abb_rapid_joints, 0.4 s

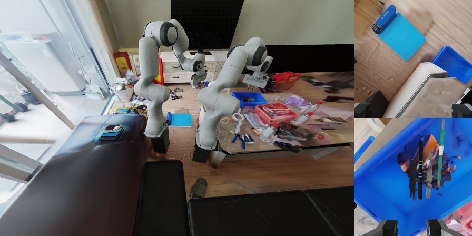R joints -22 40 -16 -85 7 107 30, 538 -592 176, -25 12 -96, -41 -91 0, 28. L joints -6 9 -26 -132 -3 142 -40, 440 -75 198, -3 -10 -99, 82 -57 3, 78. Camera -597 -104 760, 68 16 -72, 24 -97 0
T_ROB_R: MoveAbsJ [-21.8,39.7,-16.2,-84.7,7.4,107.1,30.4], vmax, fine, tool0;
T_ROB_R: g_MoveTo 28.3;
T_ROB_L: MoveAbsJ [-6.2,9.0,-26.3,-132.2,-2.9,141.5,-39.8], vmax, fine, tool0;
T_ROB_L: g_MoveTo 77.7;

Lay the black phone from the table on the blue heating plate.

T_ROB_R: MoveAbsJ [-21.8,39.8,-16.2,-84.7,7.4,107.1,30.4], vmax, fine, tool0;
T_ROB_R: g_MoveTo 27.8;
T_ROB_L: MoveAbsJ [-18.1,26.6,-21.1,-114.2,6.1,142.4,-69.8], vmax, fine, tool0;
T_ROB_L: g_MoveTo 78.0;
